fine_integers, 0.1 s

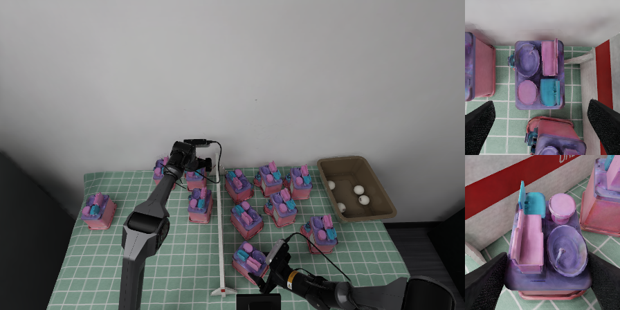R 179 -69 84, 52 61 -60, 76 -65 0, 77. L 538 164 146, 39 1 -92, 1 -100 -1, 99. Camera -66 22 919, 66 -2 -75, -3 -100 -1
17882,-6883,8369,-22822,-10568,-11387,7700,53779,16379,14626,-30680,-116,-6301,9932

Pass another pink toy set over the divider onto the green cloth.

17874,-6893,8353,-22824,-10566,-11382,6352,53788,16418,14627,-30680,-116,-6301,9954
